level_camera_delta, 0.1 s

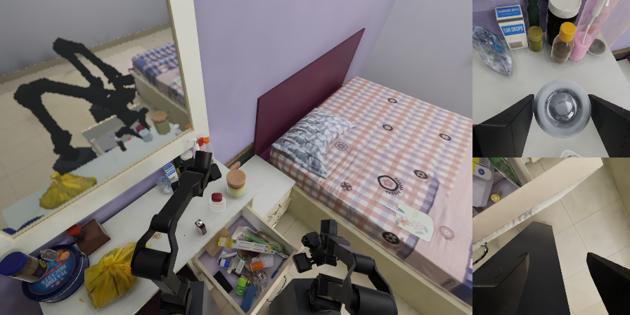R 304 936 245, -2 100 10, 96 -1 27, 56. L -168 743 504, -25 78 58, 87 -8 48, 48. Camera 885, 0 77 64, 100 0 0

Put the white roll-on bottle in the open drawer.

R500500500500500500501 L540457459512521499494
